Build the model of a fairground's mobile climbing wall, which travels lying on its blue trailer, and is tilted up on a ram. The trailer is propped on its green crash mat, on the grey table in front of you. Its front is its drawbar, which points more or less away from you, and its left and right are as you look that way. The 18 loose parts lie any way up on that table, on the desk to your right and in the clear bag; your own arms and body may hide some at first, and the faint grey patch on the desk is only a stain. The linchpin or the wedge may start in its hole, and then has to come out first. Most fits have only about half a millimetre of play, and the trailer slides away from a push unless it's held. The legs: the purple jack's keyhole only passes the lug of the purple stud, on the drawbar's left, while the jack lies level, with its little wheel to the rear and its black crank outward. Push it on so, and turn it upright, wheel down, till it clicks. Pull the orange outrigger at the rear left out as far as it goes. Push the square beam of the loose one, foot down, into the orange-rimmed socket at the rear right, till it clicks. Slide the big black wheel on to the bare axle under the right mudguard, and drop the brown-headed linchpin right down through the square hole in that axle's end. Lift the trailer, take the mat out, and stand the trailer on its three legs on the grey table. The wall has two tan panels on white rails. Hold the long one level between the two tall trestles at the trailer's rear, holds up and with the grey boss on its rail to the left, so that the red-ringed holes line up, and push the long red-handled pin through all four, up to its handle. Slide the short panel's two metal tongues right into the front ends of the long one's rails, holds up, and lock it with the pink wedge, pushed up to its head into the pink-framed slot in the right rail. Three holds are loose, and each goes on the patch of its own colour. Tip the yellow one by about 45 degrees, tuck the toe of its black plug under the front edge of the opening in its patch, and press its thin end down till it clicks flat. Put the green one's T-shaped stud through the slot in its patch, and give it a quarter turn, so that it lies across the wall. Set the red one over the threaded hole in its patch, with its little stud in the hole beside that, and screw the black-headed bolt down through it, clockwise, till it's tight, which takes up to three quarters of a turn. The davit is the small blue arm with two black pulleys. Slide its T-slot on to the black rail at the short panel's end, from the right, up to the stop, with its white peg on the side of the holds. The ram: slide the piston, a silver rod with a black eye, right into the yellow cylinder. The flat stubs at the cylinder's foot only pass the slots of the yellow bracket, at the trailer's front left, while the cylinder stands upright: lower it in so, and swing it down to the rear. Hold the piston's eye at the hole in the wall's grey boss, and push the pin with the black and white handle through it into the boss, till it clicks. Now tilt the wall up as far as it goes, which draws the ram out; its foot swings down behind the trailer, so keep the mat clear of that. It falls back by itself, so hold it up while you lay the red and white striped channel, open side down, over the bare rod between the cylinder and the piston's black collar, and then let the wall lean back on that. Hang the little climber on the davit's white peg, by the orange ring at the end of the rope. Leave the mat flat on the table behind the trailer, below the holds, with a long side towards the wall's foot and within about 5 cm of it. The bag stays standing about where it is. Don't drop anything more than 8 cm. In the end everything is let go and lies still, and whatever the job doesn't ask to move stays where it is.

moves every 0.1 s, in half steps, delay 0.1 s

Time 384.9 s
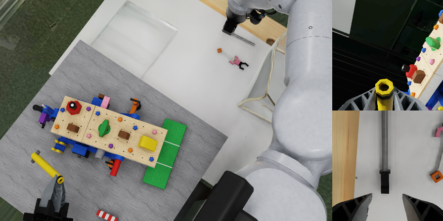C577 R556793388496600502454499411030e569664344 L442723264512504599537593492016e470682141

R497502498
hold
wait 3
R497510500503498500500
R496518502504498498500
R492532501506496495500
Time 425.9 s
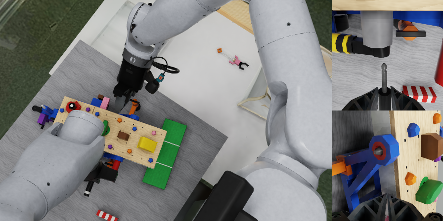C577 R471750305463564432470423444000e542646344 L456753261492596475595499468012e446631229

L497500510e527482534
L501500506e524480528
L490496500
L496498499
hold
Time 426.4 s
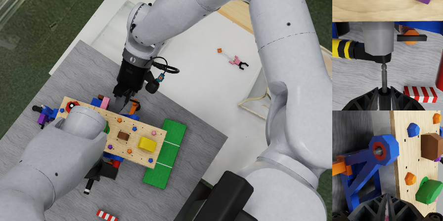C577 R471750305463564432470423444000e542646344 L456753262491596474594500467012e449629234

L499500504
L501500508
L502500511e529484528
L505500511e536478536
L493496510
L497498510
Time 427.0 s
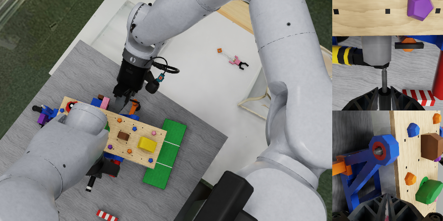C577 R471750305463564432470423444000e542646344 L457753264492596474595499467012e454627238

L500498510e528488526
L503500510e533486529
L493498507
L495498504
hold
